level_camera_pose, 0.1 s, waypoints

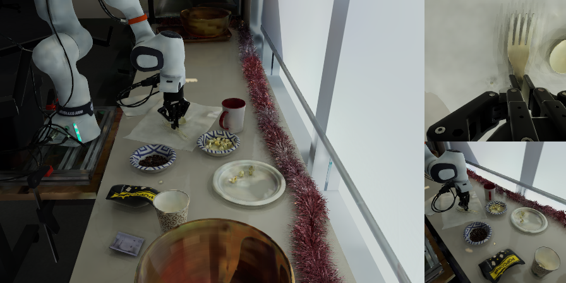R -142 710 1254, -1 100 -1, 77 1 64, 10. Camera 738, 0 53 85, 100 0 0
R465678564499600499577501564010

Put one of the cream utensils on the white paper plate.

R463668564500600500576500565000
